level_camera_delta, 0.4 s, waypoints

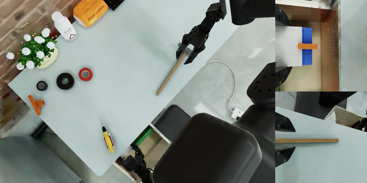R 196 922 305, -30 85 -43, -82 -1 57, 34. L -70 1190 -115, -52 70 50, 69 0 73, 78. Camera 998, 0 99 17, 100 0 0

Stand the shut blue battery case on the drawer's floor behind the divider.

R500500500500500500499 L494515503500500500463
